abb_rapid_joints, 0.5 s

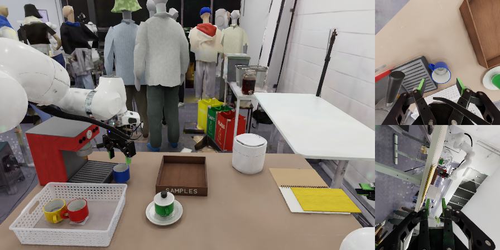R joints -66 65 24 -66 39 64 118, 491 -690 48, 8 100 -5, -35 8 93, 34. L joints -30 12 14 -110 -3 123 15, 580 244 100, -1 0 -100, -48 -88 0, 82. Camera -240 -25 624, 92 0 -40, 1 -100 1
T_ROB_R: MoveAbsJ [-66.4,64.7,24.4,-65.8,39.2,63.8,118.0], vmax, fine, tool0;
T_ROB_R: g_MoveTo 34.3;
T_ROB_L: MoveAbsJ [-29.5,11.7,14.4,-110.1,-3.1,122.7,15.5], vmax, fine, tool0;
T_ROB_L: g_MoveTo 82.2;

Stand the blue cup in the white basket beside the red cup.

T_ROB_R: MoveAbsJ [-58.3,72.2,11.4,-55.4,46.0,54.6,132.7], vmax, fine, tool0;
T_ROB_R: g_MoveTo 34.0;
T_ROB_L: g_MoveTo 82.0;
